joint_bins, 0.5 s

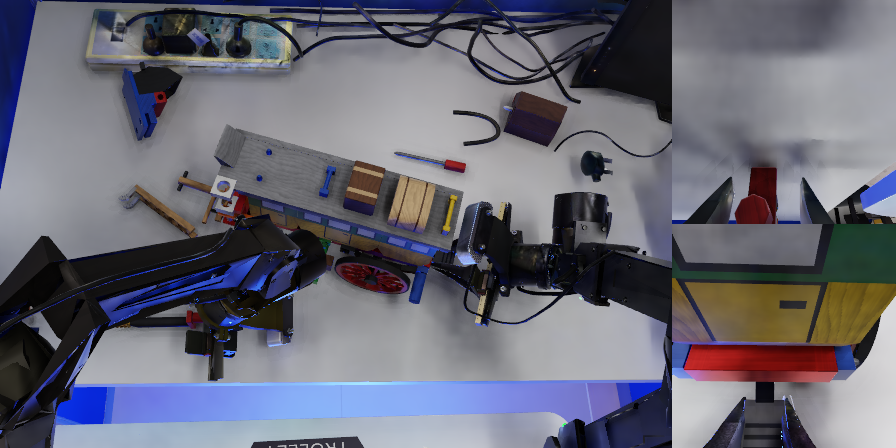R joints -6 94 33 -5 -59 -66, 279 -187 42, 27 83 -49, 95 -31 0, 22. L joints -52 113 70 -68 -19 36, 206 135 20, 1 46 -89, -100 2 -1, 41. Camera -4 10 856, 38 -7 -92, -4 -100 6

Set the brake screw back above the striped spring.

128 128 128 128 128 128 0 128 128 128 128 128 128 116
